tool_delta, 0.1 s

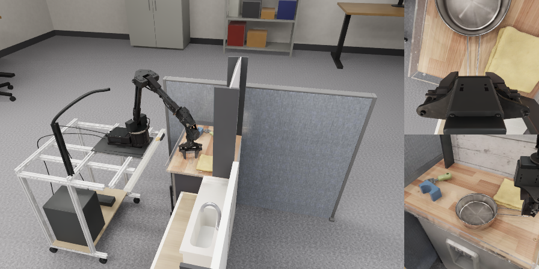R -54 760 989, 0 100 -1, 99 0 10, 38. Camera 821, 0 55 84, 100 0 0

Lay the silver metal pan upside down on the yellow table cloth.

R500502502499500501497
